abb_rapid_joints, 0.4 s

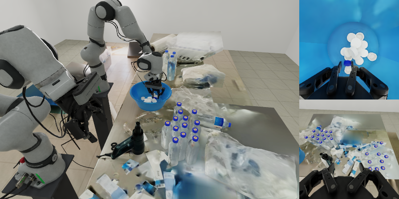R joints -6 -63 -6 -159 -1 124 -10, 349 -449 397, 48 -1 -88, -1 -100 1, 90. L joints -8 17 -3 -140 4 157 85, 474 282 26, 0 0 -100, -99 17 0, 38. Camera 552 -826 816, -9 80 -59, 99 11 0
T_ROB_R: MoveAbsJ [-6.4,-63.3,-5.9,-159.4,-1.1,124.1,-9.6], vmax, fine, tool0;
T_ROB_R: g_MoveTo 89.6;
T_ROB_L: MoveAbsJ [-8.4,16.7,-3.5,-140.1,3.7,156.7,84.5], vmax, fine, tool0;
T_ROB_L: g_MoveTo 37.7;

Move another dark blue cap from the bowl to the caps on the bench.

T_ROB_L: MoveAbsJ [-8.5,16.4,-3.3,-140.6,3.9,156.9,84.1], vmax, fine, tool0;
T_ROB_L: g_MoveTo 38.3;
